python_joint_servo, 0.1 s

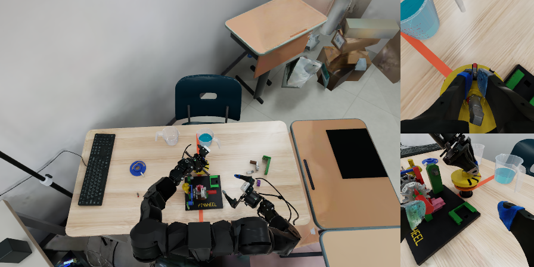R joints 1 43 -38 61 17 28 48, 274 -142 130, 65 75 -14, 76 -66 0, 91. L joints -48 -5 64 39 -39 -14 27, 413 -32 86, 44 -47 -76, -75 -67 -2, 6. Camera -87 -10 1242, 50 0 -87, -3 -100 -2
right.servo_j([0.017, 0.755, -0.666, 1.071, 0.292, 0.484, 0.829])
right.gripper.move(0.091)
left.servo_j([-0.831, -0.079, 1.123, 0.683, -0.684, -0.241, 0.472])
left.gripper.move(0.006)

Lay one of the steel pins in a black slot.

right.gripper.move(0.092)
left.servo_j([-0.825, -0.084, 1.127, 0.683, -0.679, -0.244, 0.455])
left.gripper.move(0.000)
